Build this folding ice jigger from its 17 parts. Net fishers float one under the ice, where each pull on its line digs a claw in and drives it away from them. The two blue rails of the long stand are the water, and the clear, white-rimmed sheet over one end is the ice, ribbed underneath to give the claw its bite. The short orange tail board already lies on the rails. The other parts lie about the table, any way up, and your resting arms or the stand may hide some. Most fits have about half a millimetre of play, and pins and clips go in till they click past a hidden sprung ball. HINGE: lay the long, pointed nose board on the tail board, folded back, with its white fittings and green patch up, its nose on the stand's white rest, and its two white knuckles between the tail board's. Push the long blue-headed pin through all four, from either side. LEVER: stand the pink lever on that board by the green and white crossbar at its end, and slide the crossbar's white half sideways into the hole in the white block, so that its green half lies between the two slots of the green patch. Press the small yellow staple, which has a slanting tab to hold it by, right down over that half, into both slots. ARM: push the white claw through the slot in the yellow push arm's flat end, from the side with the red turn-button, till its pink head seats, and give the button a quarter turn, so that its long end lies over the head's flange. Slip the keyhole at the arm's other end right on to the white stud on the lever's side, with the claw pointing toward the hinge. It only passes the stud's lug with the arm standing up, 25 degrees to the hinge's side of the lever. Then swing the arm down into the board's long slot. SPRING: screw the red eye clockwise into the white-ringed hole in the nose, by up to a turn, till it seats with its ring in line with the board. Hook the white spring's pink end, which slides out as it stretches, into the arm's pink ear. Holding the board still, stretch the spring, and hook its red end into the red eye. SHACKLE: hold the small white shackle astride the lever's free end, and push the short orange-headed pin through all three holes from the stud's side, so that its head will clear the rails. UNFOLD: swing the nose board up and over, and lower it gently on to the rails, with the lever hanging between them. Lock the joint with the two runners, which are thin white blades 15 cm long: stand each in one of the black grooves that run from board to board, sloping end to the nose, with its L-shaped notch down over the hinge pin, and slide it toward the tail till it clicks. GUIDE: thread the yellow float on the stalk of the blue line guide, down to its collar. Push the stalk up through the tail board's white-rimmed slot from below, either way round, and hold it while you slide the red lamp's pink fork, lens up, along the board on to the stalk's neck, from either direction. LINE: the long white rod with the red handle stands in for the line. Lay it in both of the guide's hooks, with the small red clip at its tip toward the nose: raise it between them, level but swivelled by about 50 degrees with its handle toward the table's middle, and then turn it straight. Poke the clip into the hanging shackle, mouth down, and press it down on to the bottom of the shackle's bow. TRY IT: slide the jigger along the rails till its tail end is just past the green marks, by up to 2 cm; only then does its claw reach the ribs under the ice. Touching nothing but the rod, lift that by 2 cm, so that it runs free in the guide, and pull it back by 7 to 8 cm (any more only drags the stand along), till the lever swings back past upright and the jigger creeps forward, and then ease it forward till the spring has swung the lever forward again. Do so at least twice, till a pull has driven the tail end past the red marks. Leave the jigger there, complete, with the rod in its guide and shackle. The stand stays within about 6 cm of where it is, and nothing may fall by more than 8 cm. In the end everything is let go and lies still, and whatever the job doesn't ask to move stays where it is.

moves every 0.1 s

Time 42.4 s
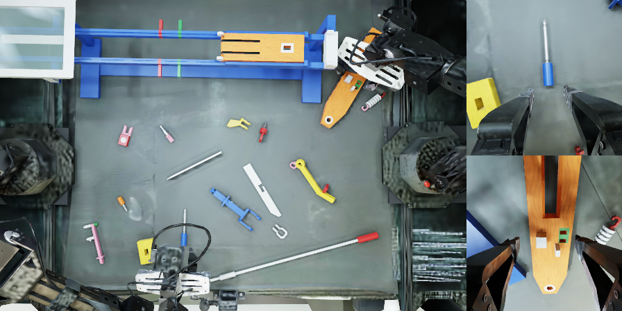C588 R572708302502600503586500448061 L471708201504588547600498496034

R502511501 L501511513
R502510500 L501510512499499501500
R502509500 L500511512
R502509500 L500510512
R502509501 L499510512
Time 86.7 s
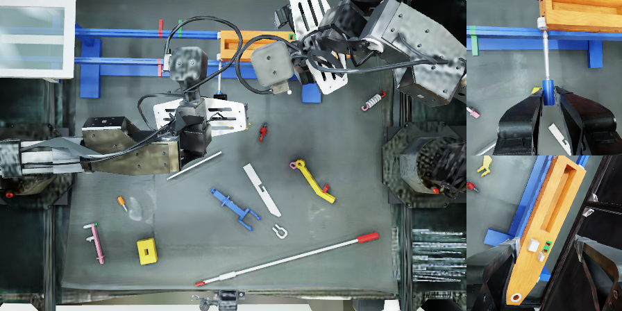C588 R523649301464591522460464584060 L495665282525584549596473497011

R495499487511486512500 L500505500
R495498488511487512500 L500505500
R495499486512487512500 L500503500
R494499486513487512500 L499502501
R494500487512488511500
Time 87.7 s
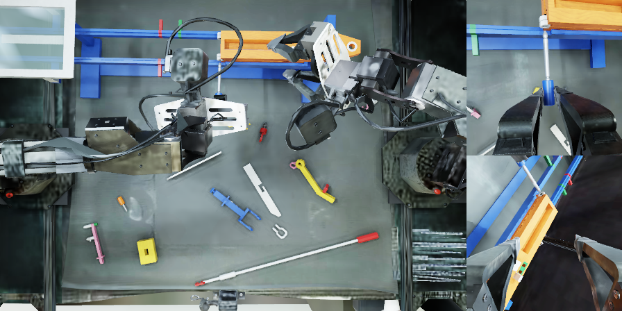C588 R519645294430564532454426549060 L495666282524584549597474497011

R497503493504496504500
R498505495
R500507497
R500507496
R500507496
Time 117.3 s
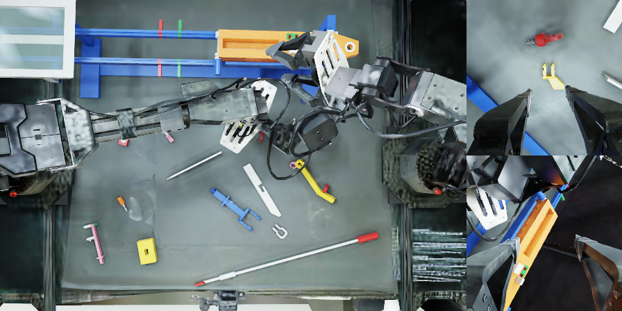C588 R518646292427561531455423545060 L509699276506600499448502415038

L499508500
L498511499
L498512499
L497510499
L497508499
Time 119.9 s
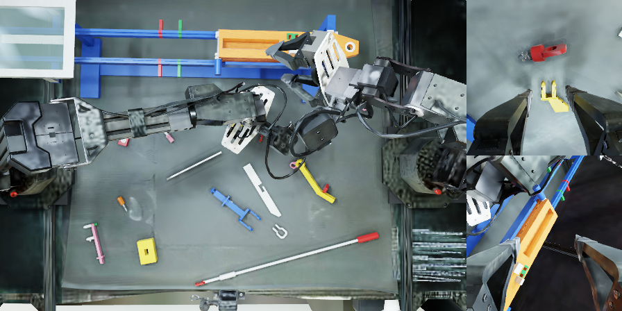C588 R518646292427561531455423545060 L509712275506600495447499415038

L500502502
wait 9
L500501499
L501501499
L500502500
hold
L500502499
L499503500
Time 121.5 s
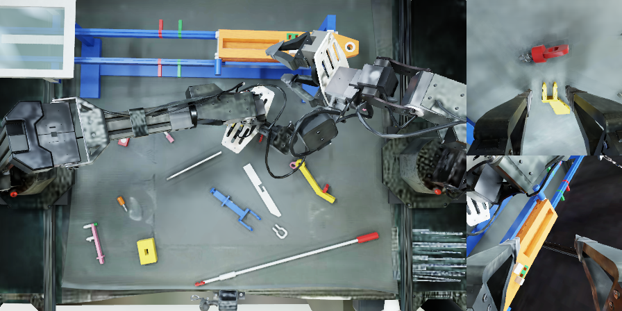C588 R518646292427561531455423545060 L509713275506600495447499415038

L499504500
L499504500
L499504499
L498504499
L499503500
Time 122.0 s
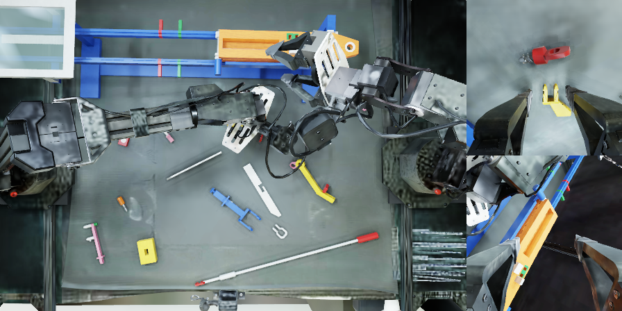C588 R518646292427561531455423545060 L509714275507600495448499415038

L499504499
L499504500
L498504499
L500500500
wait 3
L501500500500500499462
L501499501500500500462
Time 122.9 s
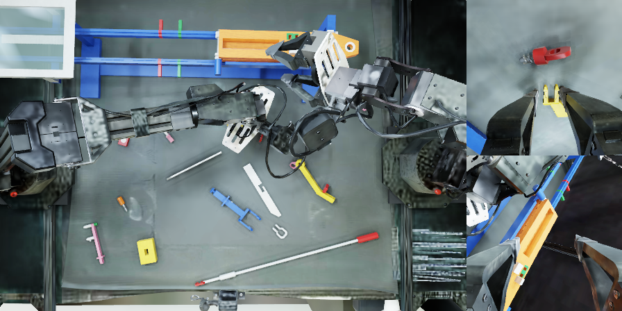C588 R518646292427561531455423545060 L510714275507600495447499415020

L500500499500500500477
L500500500500500500484
L500500500500500500484
L500500500500500500484
hold
L500485497
L501470495
L503464494
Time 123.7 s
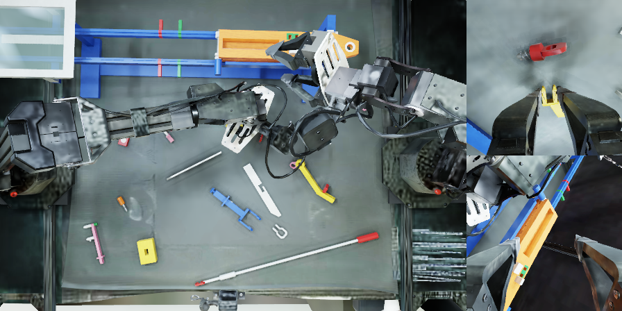C588 R518646292427561531455423545060 L508712275504600495447498415017

L503462486499498497490
L502462478498496497490
L499471474495492498490
L496482474492489499490
L493489478490485501490
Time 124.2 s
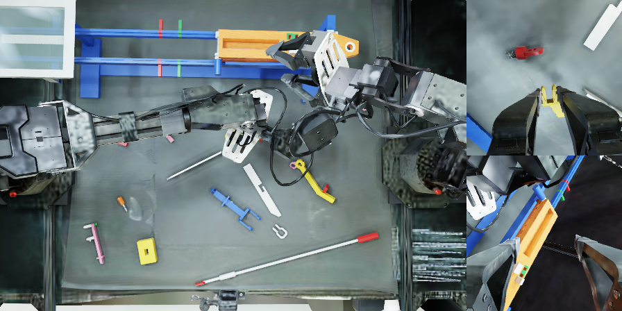C588 R518646292427561531455423545060 L508702267505599488458491410017

L492492479489483502490
L491492480488482503490
L490491480488482503490
L490491483488481503490
L491490484488481503490
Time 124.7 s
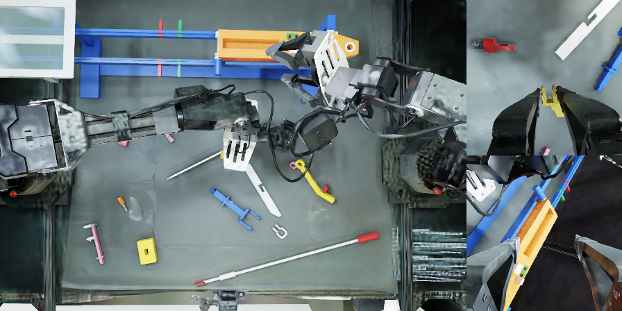C588 R518646292427561531455423545060 L504702258505596471485473405017

L492491485488481504490
L492490485488481505490
L492489485488482505490
L492489484488482505490
L493489486488482506490
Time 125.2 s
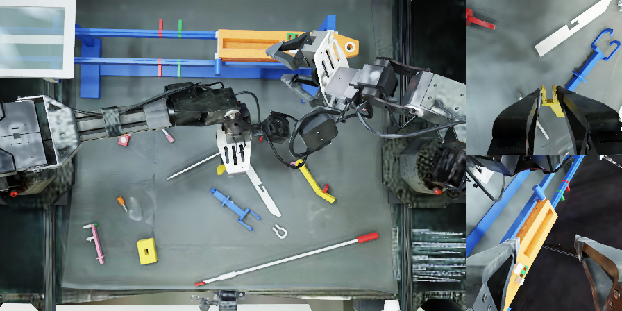C588 R518646292427561531455423545060 L501700251508590456514456412017

L493488486488482506490
L494488487488482506490
L494488487488482507490
L494488487488482507490
L494487487488483507490
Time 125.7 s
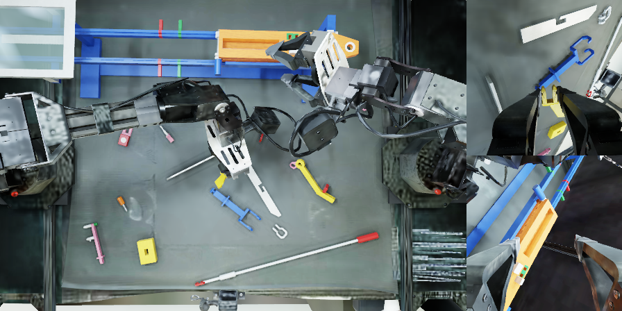C588 R518646292427561531455423545060 L499697245512581443542444429017

L495486488488483507490
L495487489488483508490
L495487489488483509490
L496487490488483509490
L496487490488483509490
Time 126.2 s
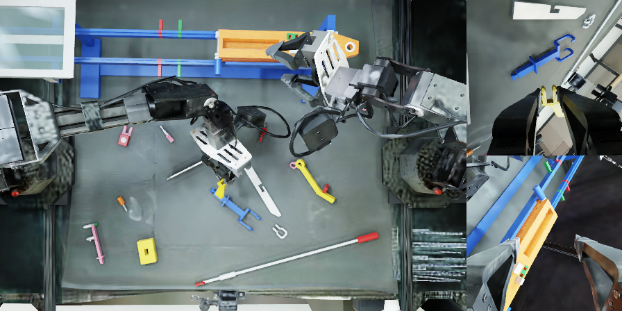C588 R518646292427561531455423545060 L498693240518572433566440454017

L496486491488484509490
L497489494492489506490
L498490495492491505490
L497491495491490506490
L496492496492490506490
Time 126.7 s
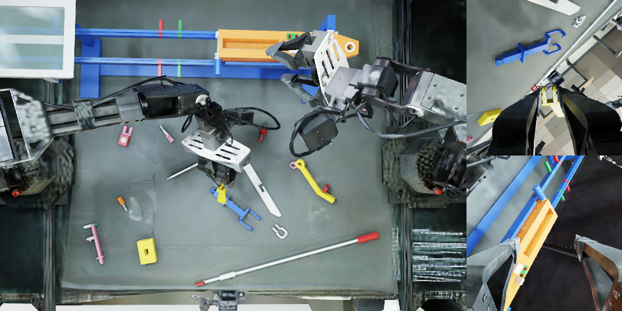C588 R518646292427561531455423545060 L497690237524565427578443474017

L497490496491489506490
L498489495491488507490
L498491496491489507490
L498493497494494504490
L497496499497497502490
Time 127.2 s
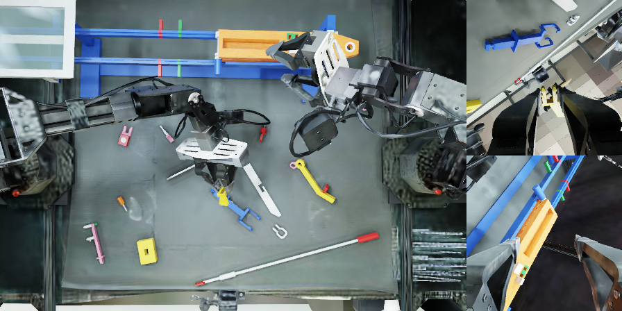C588 R518646292427561531455423545060 L497687236529559424584447491017

L498496500
L498497500
L498497500
L498497500
L499497501
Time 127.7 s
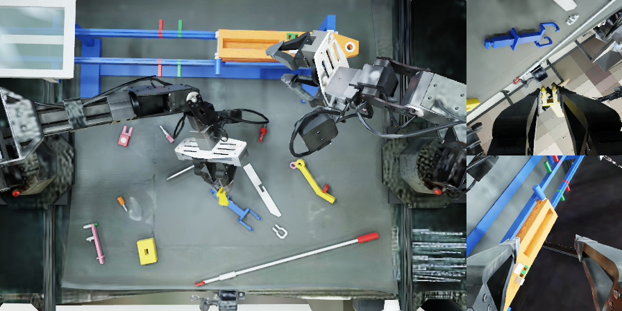C588 R518646292427561531455423545060 L497687236529558424585447492017

L498499499
hold
hold
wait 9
L500497498495495504490
L500493497491490508490
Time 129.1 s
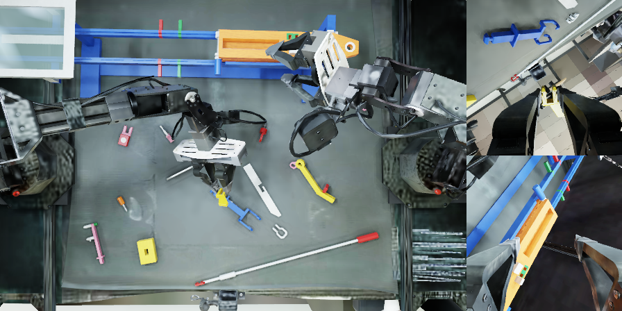C588 R518646292427561531455423545060 L496686235530557423587450497017

L500490497488487510490
L500490498487486510490
L501490499487485510490
L501490499487485510490
L501490500487486510490
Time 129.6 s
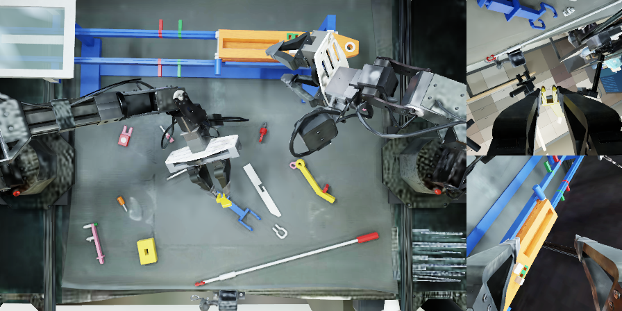C588 R518646292427561531455423545060 L496681234539546420591466525017

L501490501486486510490
L501491502486486511490
L502492503486486511490
L502491503486487511490
L502492504485487511490
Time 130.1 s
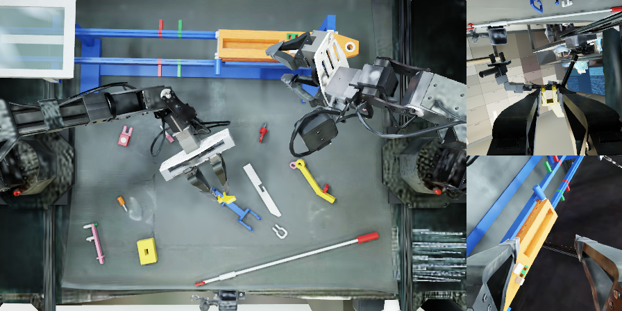C588 R518646292427561531455423545060 L496677234548537420588487546017

L501493504485487511490
L502493505485487511490
L502493506484487511490
L501494506484487511490
L501493507484487511490
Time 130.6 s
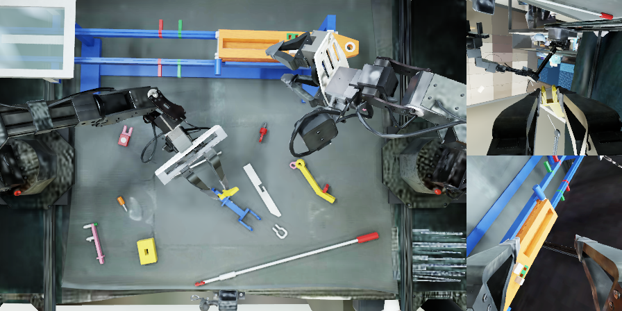C588 R518646292427561531455423545060 L497673235559525423576516564017

L501494507484487511490
R496503486494500498466 L501498505489492508490
R492506472488499496466 L500501503495496504490
R491505472490498496479 L501503502
R490504470490499495500 L501503501
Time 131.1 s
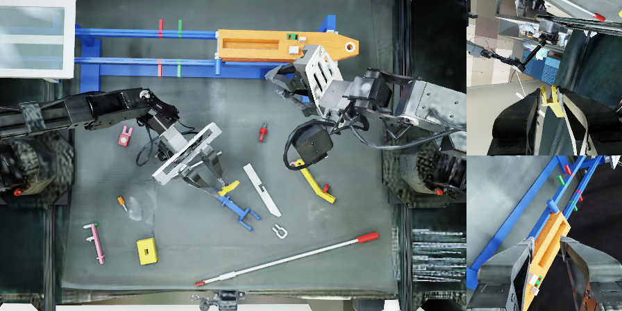C588 R517648285430567524451430553027 L497671237564521426568528568017

R488504467488500494500 L501503501
R489504472490499494500 L500502501
R489504470490499493500 L500503501
R489504468488500493500 L500502501
R490504471490500494500 L500502501
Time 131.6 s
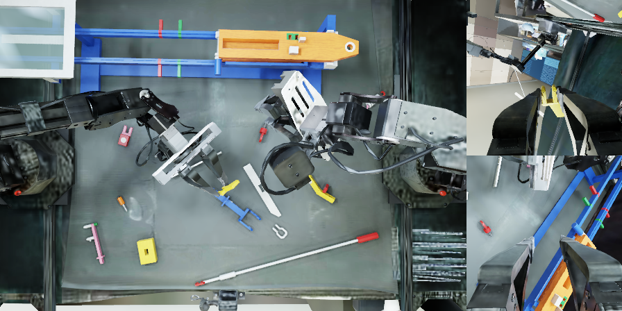C588 R513651271438577512445446564027 L497671237565521427568529568017

R490503468490499493500
R489504465489500491500
R490504468491500492500
R490505467492500492500
R490504467492500491500
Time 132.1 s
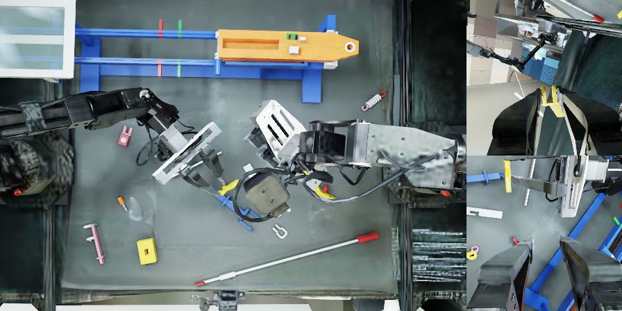C588 R509654259447585502440461570027 L497671237565521427568529568017

R490503468492500491500
R494500479495500495500
R495500483497500496500
R495499485497501496500
R495500483497500495500
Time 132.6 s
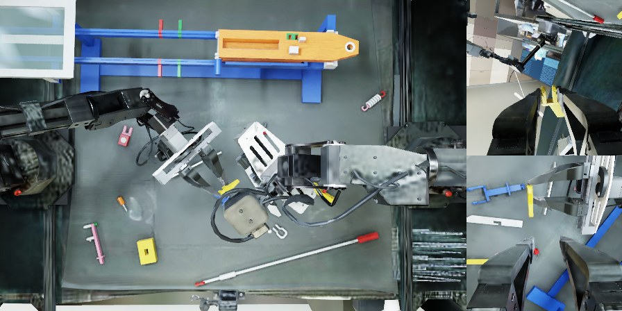C588 R506656249456590495438474574027 L497672237565521427567529568017

R495499485497500496500
R496498488498500497500
R496498490498500498500
R497497490
R497498491498500498500
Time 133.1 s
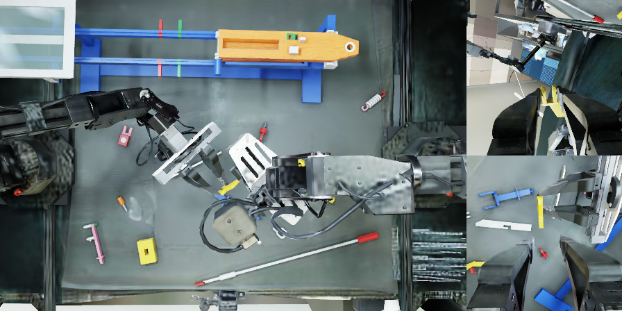C588 R505657244461592493437480575027 L497672237565521427567529568017

R497498490
R498497492
R499496495
R499496498
R499496499
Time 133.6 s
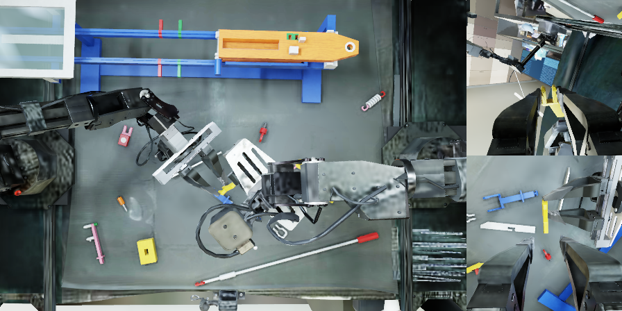C588 R504658242463593492437482575027 L497672237565521427567529568017

R499496498
R499495499
R500496499
R500497498
hold
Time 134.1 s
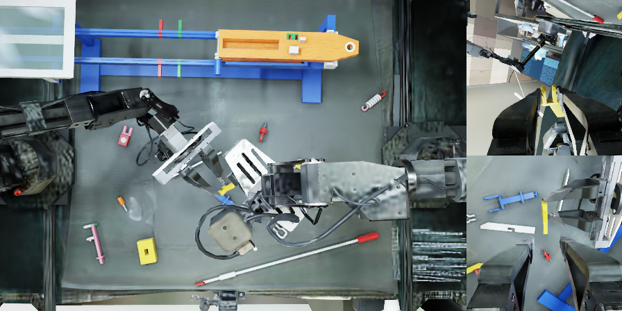C588 R504657242463592492437481575027 L497672237565521427567529568017

R500498500
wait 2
R497508500499500499500
R495515499
R494519499
R495520499
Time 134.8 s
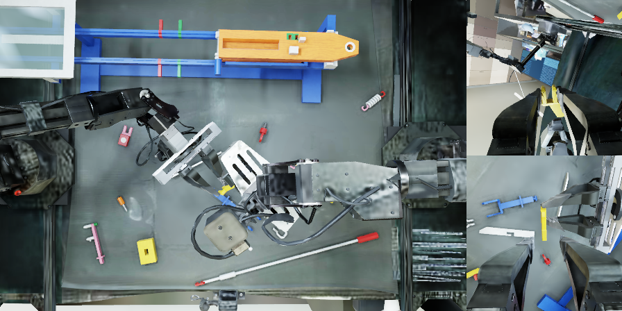C588 R502659241461592491437481576027 L497672237565521427567529568017

R497520500
R499518500501500497500
R499517500501500497500
R500516499
R500515499
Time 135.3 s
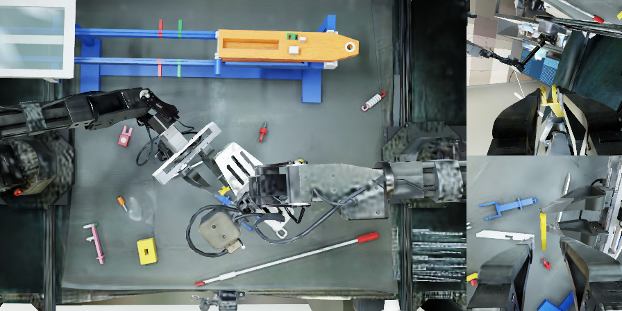C588 R500663241462592491437482576027 L497672237565521427567529568017

R500516499
R501514500
R502511500
R503509500
R503508500
R503508501
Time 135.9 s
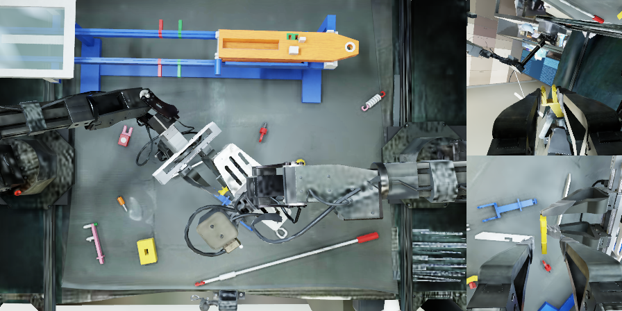C588 R500665241462592491437482576027 L497672237565521427567529568017

R503508501
R502507501
R501504500
R501503500
hold
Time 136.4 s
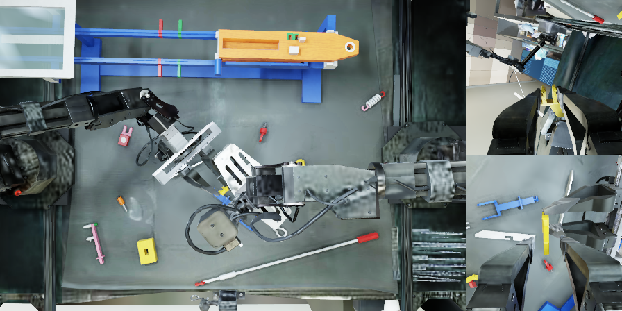C588 R500667241464593491437482576027 L497672237565521427567529568017

hold
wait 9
R500499500499500500474
R500500500499500500474
R500499501500500500487
hold
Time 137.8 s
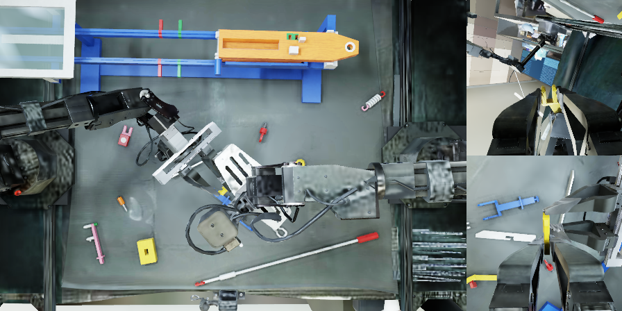C588 R500667241464593491437483576005 L497672237565521427567529568017

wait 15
L501500500500500500520
L500500499500500500520
L500500500500500500516
hold
hold
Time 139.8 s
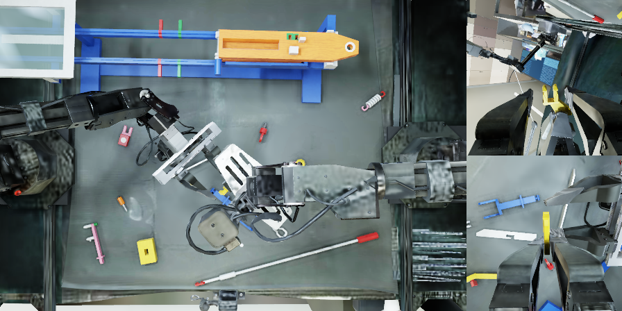C588 R501667241465593491437483576005 L497672237565521427567529568036

hold
hold
L495497507
L490497512
L488495515
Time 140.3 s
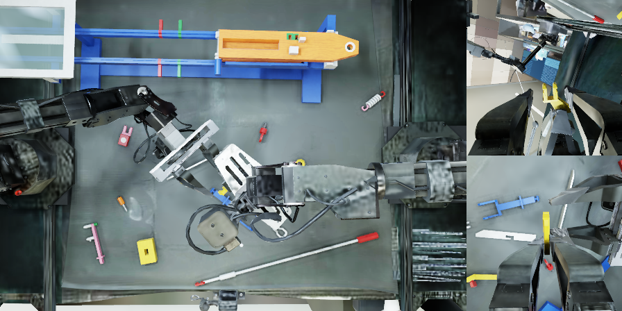C588 R500667241464593491437483576004 L495671239564522426568529568036

L492497512
L493497509
L493496507
L493496509
L493497509
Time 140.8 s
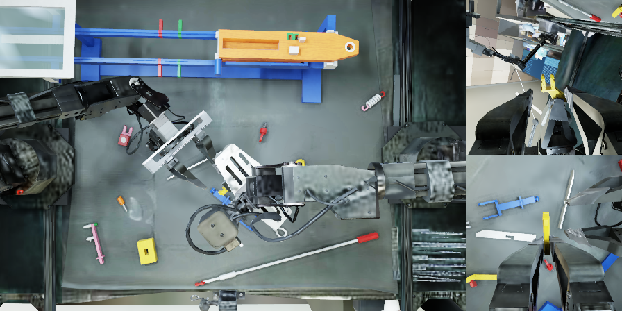C588 R500667241464593491437483576005 L492670243564521426568528568036

L493497508
L493497508
L494497507
L496498506
L498498503
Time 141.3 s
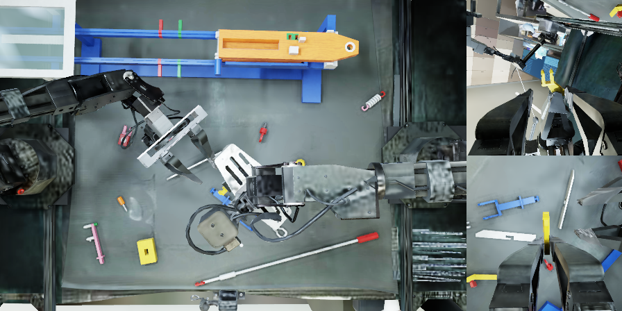C588 R500667241464593491437483576004 L490669245564521426568528568036

L499499501
L499499500
hold
hold
hold
hold
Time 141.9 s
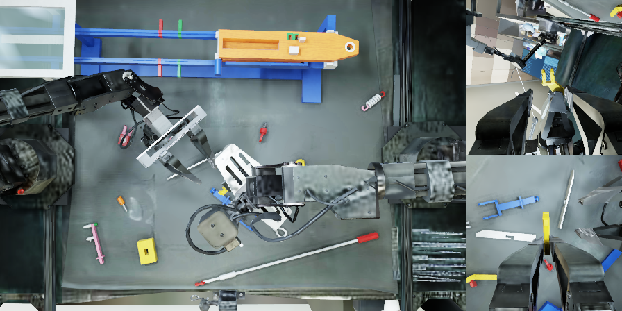C588 R500667241464593491437483576004 L490669245564521427568529568036

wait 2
L495495498504505499500
L491490494508509497500
L488492494512513494500
L487498492514515493500
L486503491514517492490
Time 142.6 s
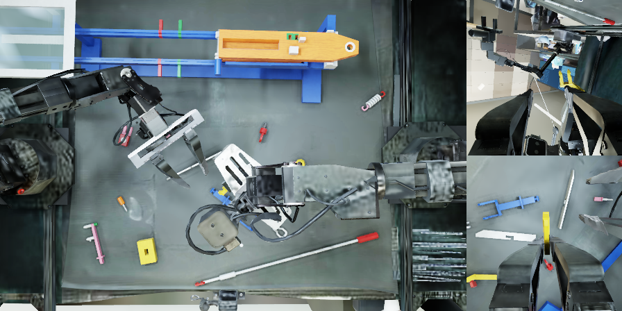C588 R500667241464593491437483576004 L484669242553529420579518559034

L487504491514517491490
L487504490514518491494
L486505489514519491500
L486506488514519491500
L486505487513520490500
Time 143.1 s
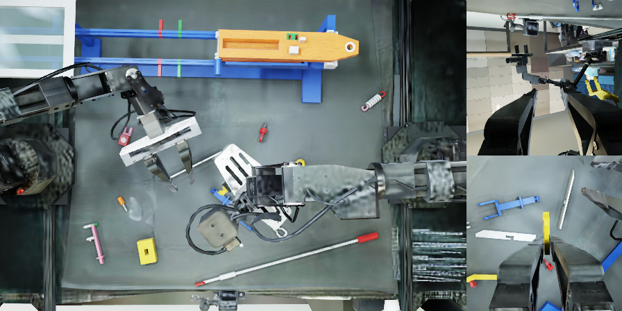C588 R500667241464593491437483576005 L477672239536541416592499539026

L486505487513520490500
L486505487512520490500
L487505488512520489500
L486505488511520489500
L486505489511520489500
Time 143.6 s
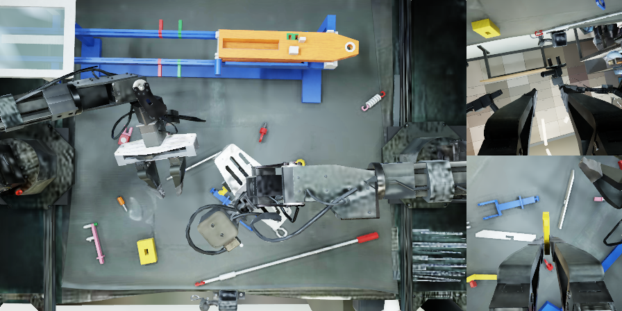C588 R500667241464593491437483576005 L470675234518552416598483510026

L487504488511520489500
L487505489510520488500
L487505489510521488500
L487505489510521488500
L487505489509521488500
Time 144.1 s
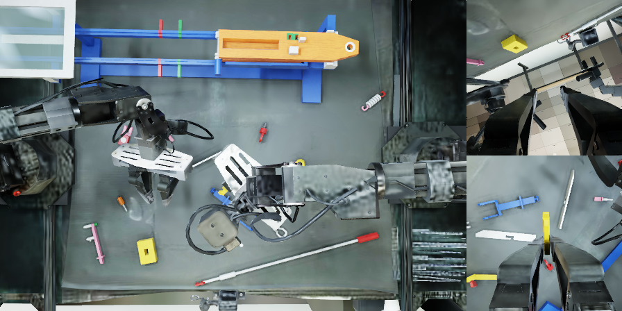C588 R500667241464593491437483576005 L463678230502562422593470479026

L488504489509521488500
L489504489508521488500
L488505490508521488500
L488505490508522488500
L493503493505515491500
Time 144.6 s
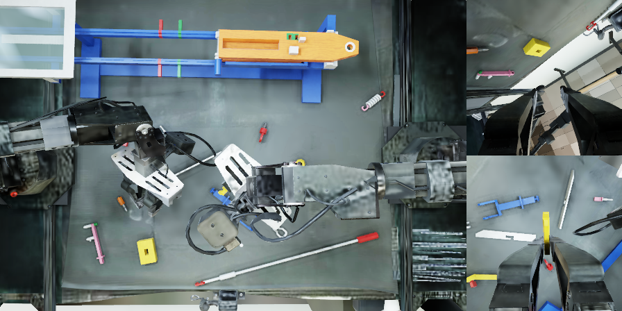C588 R500667241464593491437483576005 L457681226490571430578462450026

L494503493504513492500
L494504494504513492500
L493504493505514492500
L495504494503510495500
L496504495503509495500
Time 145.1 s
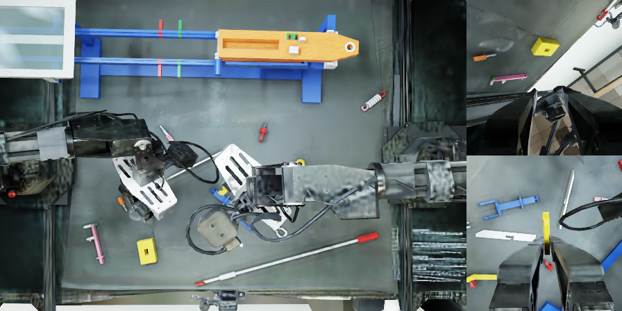C588 R500667241464593491437483576005 L454682224486575436567460438026

L495504495503510495500
L493504494503512494500
L493504493503512494500
L495503495502509495500
L498503496501506497500
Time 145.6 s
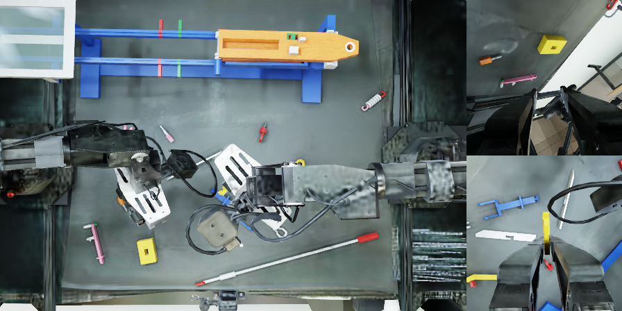C588 R500667241464593491437483576005 L452683223482578440557459429026

L500502498501504497500
L500501498501503498500
L501501498500503498500
L501501498500503498500
L500501498
